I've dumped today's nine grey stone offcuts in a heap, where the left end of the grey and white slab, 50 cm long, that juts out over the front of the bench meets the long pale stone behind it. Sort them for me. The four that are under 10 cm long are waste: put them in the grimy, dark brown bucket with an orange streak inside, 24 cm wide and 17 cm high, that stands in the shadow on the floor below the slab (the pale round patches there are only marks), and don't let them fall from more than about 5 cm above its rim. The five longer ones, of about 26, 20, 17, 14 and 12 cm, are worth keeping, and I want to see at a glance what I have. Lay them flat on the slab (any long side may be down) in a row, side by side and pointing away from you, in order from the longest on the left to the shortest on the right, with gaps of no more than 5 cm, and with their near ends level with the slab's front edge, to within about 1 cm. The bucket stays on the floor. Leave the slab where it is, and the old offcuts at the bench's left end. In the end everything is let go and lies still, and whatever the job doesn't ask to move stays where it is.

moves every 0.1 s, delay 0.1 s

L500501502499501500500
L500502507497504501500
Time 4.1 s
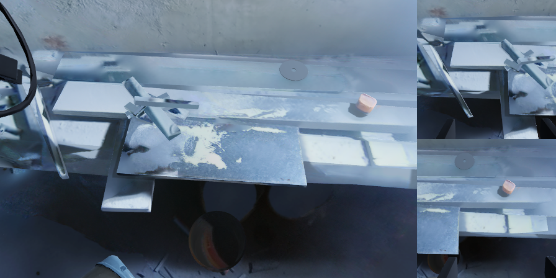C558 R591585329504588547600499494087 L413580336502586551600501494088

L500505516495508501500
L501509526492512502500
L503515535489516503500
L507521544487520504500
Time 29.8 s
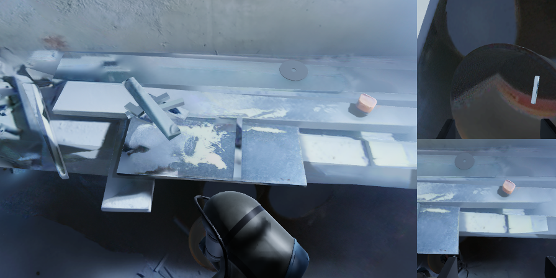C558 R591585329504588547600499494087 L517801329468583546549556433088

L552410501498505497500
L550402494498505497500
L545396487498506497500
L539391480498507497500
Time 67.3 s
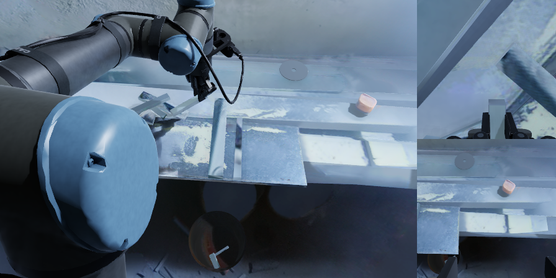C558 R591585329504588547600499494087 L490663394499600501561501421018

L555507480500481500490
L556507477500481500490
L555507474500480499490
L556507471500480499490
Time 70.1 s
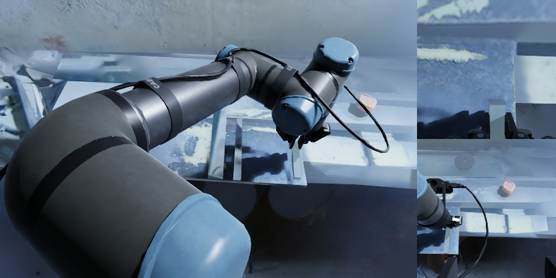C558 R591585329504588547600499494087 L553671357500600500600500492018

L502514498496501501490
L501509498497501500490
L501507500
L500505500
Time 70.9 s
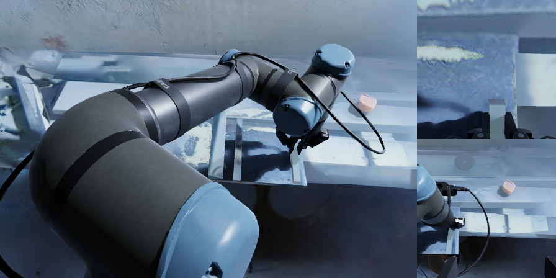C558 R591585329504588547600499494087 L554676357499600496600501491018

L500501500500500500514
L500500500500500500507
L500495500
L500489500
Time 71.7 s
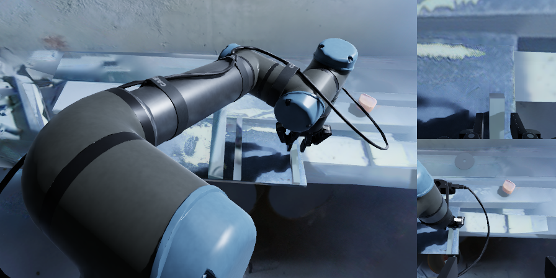C558 R591585329504588547600499494087 L554672356499600496600501492032

L501486501500500499510
L500493501
L500497500
L500498500
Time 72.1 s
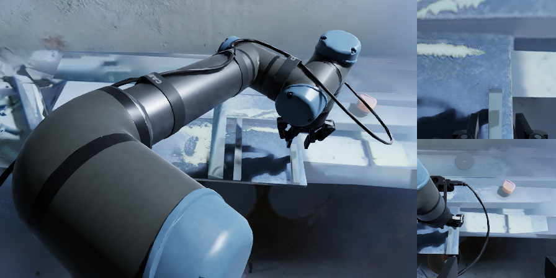C558 R591585329504588547600499494087 L554668356499600496600500492043

L500497500
L500497500
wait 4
L498500502500501500500
L493500506500502500500
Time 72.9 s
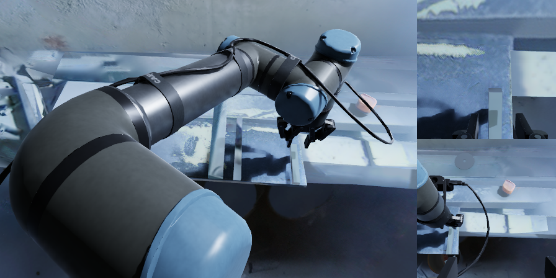C558 R591585329504588547600499494087 L554668356499600496600500492043

L486499513500505500500
L478498519501507500500
L469498525501509499500
L462498529501510499500
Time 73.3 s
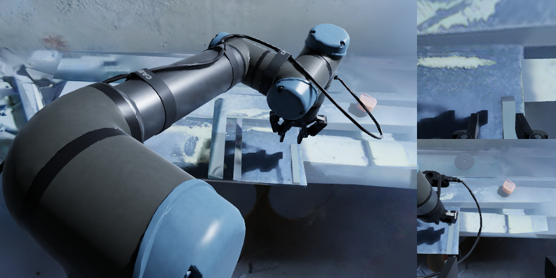C558 R591585329504588547600499494087 L548668361500600496599500485043

L455497533500512499500
L450497535500514499500
L443497536501516499500
L439497535501517499500
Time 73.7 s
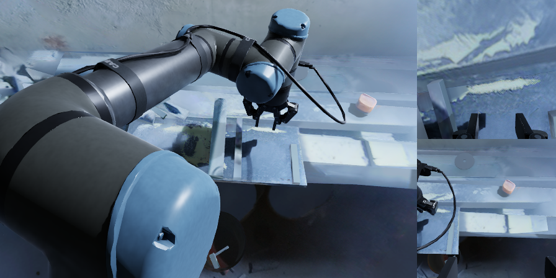C558 R591585329504588547600499494087 L532667373501600496595498470043

L435496534501517499500
L432497533501517499500
L430497530501518499500
L429497527501518499500
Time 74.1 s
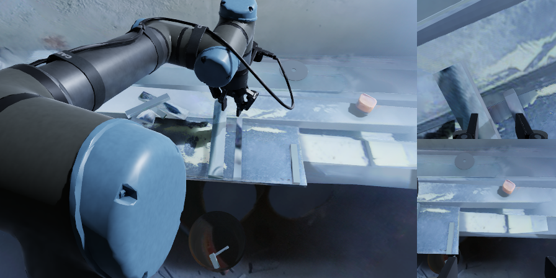C558 R591585329504588547600499494087 L508665385502600497586497450043

L428497523501518499500
L429497520501517499500
L431497516501517500500
L435497513501516500500
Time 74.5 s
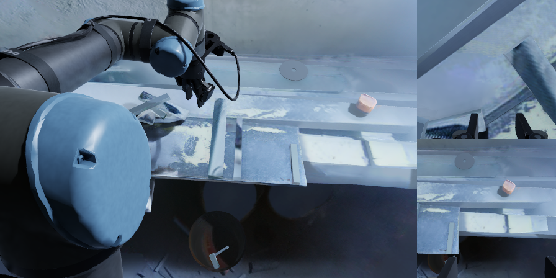C558 R591585329504588547600499494087 L482664393503600498573497432043

L439498509501515500500
L444498507501514500500
L450499505501512500500
L458499503501511501500
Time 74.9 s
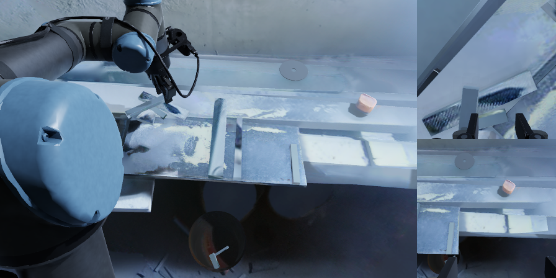C558 R591585329504588547600499494087 L460664397502600499559498419043

L466499501500508501500
L475499500500506500500
L484500500500503500500
L493500500
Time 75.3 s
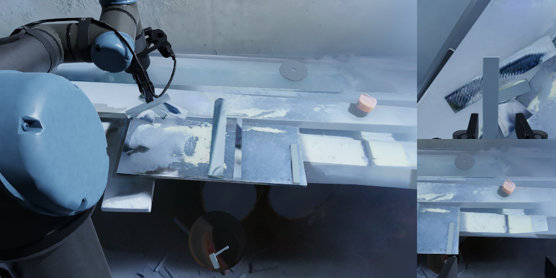C558 R591585329504588547600499494087 L448663397502600499550498414043

hold
hold
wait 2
L498504502497500499500
L496508503494499498500
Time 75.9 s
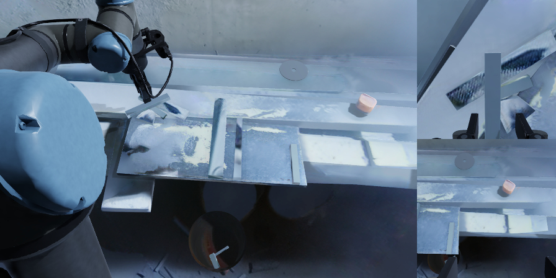C558 R591585329504588547600499494087 L447663397502600499550498413043

L497513503495499498500
L500514500
L501515499
L502516499
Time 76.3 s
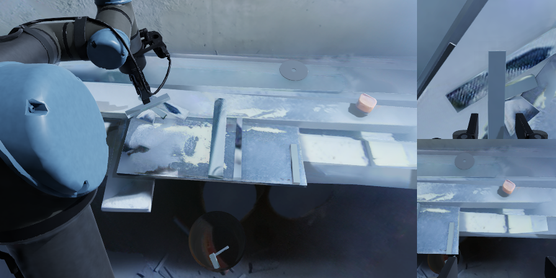C558 R591585329504588547600499494087 L446666398503600495550494414043

L502516499
L502516499
L501514498
L501512498
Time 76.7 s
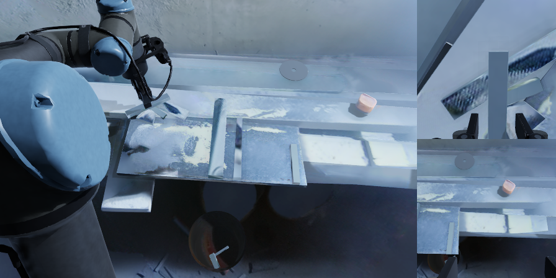C558 R591585329504588547600499494087 L446671398503600495550494414043

L501508499
L501506499
L501505499499500500460
L501504499499500500460
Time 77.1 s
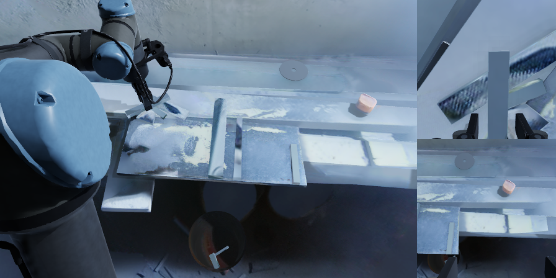C558 R591585329504588547600499494087 L446673398503600495550494414042

L501503500499500500460
L501501500500501500475
L501501500500501500479
L501501500500500500479
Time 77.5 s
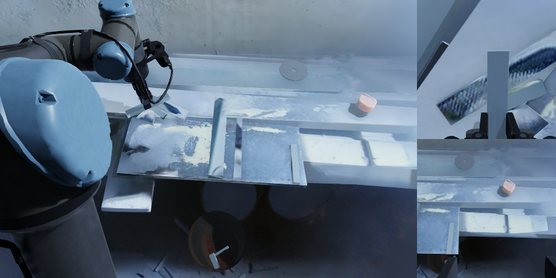C558 R591585329504588547600499494087 L447674398503600494550493414022

L501498500500500500479
L501496500
L500491500
L500486501
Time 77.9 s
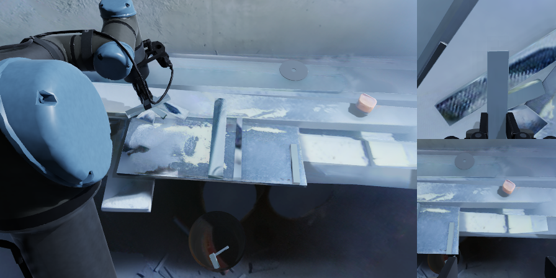C558 R591585329504588547600499494087 L447673397503600494550493414022

L500483501
L500483501
L500483500
L500483501
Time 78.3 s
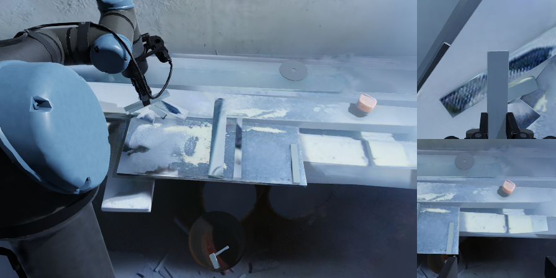C558 R591585329504588547600499494087 L447668397503600494550493414022

L500483501
L500483501
L500489500
L500494501
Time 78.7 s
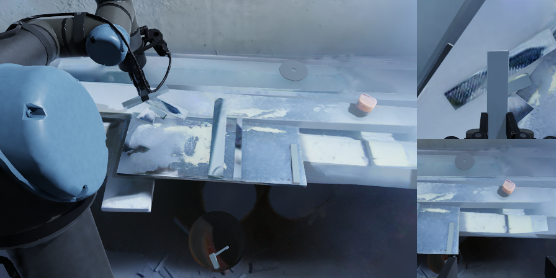C558 R591585329504588547600499494087 L447663397503600494550493414022

L500498501
L500498501
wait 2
L502499500
L507499499500498500490
L516500498500495500490
L526501497500493500490
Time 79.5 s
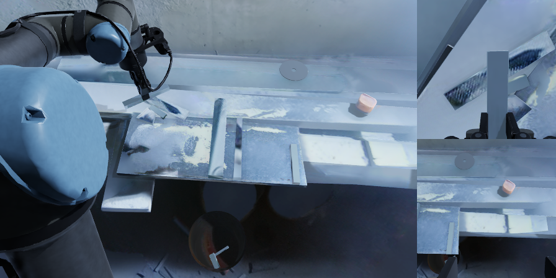C558 R591585329504588547600499494087 L448662397503600494551493414022

L534501495501491500490
L541502493501489501490
L547504489501487501490
L553503487501486501490
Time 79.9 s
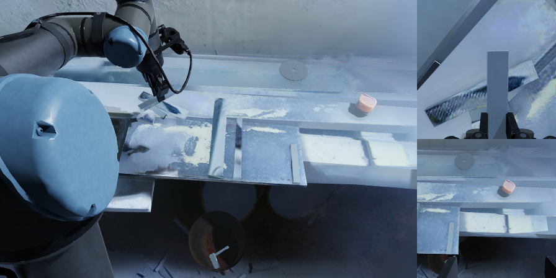C558 R591585329504588547600499494087 L461663395503600495561494421022

L556505484501485500490
L560504481501484500490
L562505477500484500490
L563505473500483500490
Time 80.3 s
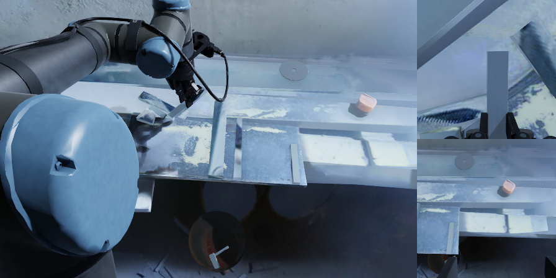C558 R591585329504588547600499494087 L482663389503600497575496434022

L563505471500482500490
L562505468501482499490
L561505466501482499490
L558506464500483499490
